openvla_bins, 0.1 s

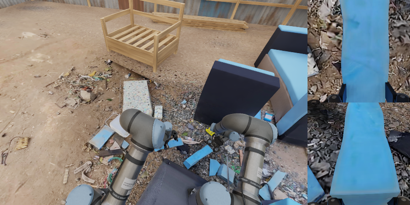R 507 444 1331, -67 68 30, -52 -71 47, 59. L 93 380 1251, -1 68 74, 28 71 -65, 58. Camera 1326, 3 -67 -74

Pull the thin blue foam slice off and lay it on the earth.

128 128 128 128 128 128 56 107 131 121 129 131 131 130
